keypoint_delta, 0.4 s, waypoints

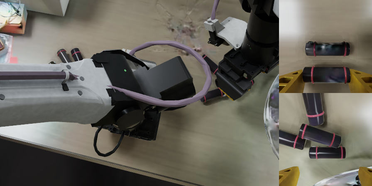R 234 653 320, 10 99 -13, 77 1 64, 73. L 10 673 244, 6 97 26, 98 0 -20, 50. Camera 703, 4 92 40, 100 -4 0

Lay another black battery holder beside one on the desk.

R501518495496500497503501503 L502510501486500501508499497
